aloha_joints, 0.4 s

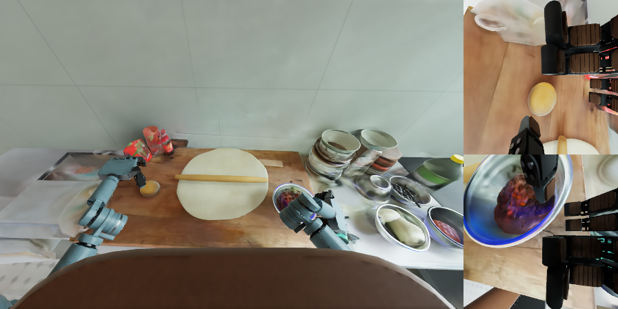R joints 115 -110 61 65 -50 -115 -61, 375 -367 45, 33 59 -74, 33 66 67, 34, tips -73 -75 107, -76 -116 113, -56 -132 113, -14 -82 62, 5 -92 53. L joints -86 -68 -82 105 -150 28 -43, 501 428 123, -11 2 -99, 87 49 -9, 110, tips -77 58 117, -102 181 108, -78 194 104, -12 82 61, 8 91 52. Torso joints 156. Base. Camera 60 2 717, 71 -1 -71, 0 -100 0
[-1.508, -1.188, -1.429, 1.828, -2.617, 0.486, -0.754, 0.75, -0.077, 0.058, 0.117, -0.102, 0.181, 0.108, -0.078, 0.194, 0.104, -0.012, 0.082, 0.061, 0.008, 0.091, 0.052, 2.006, -1.920, 1.062, 1.134, -0.876, -2.004, -1.062, 0.24, -0.073, -0.075, 0.107, -0.076, -0.116, 0.113, -0.056, -0.132, 0.113, -0.014, -0.082, 0.062, 0.005, -0.092, 0.053, 0.156, 0.000, 0.000, 0.000]

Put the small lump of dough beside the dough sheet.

[-1.508, -1.188, -1.429, 1.828, -2.617, 0.486, -0.754, 0.76, -0.076, 0.058, 0.117, -0.102, 0.180, 0.109, -0.078, 0.193, 0.105, -0.012, 0.082, 0.061, 0.008, 0.091, 0.053, 2.036, -1.906, 1.007, 1.169, -0.861, -2.092, -1.098, 0.40, -0.073, -0.071, 0.110, -0.083, -0.130, 0.117, -0.062, -0.147, 0.116, -0.014, -0.082, 0.063, 0.005, -0.092, 0.053, 0.156, 0.000, 0.000, 0.000]
